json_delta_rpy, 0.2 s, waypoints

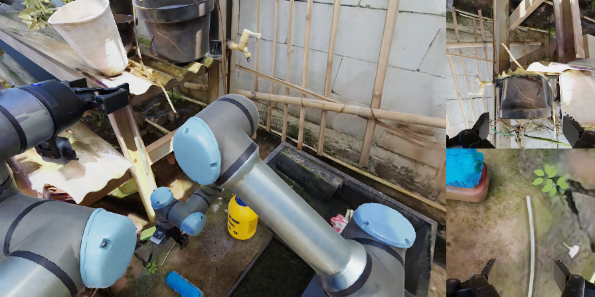R 431 101 35, 1 0 -100, 81 59 1, 72. L 408 149 758, 78 -60 -19, 62 79 5, 88. Camera -86 138 961, 68 -35 -65, -46 -89 0

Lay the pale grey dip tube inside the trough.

{"right": {"position": {"x": 6.8, "y": 17.6, "z": -17.9}, "rotation": {"roll": -0.1, "pitch": 0.2, "yaw": 0.6}}, "left": {"position": {"x": -0.2, "y": 0.2, "z": 0.2}}}
